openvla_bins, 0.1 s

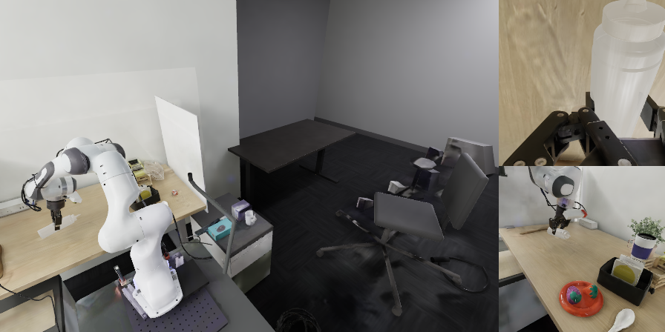R -1039 323 1244, -20 94 27, 72 33 -61, 49. Camera 958, 0 -88 -48

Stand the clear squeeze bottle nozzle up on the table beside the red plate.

138 126 129 137 132 119 27
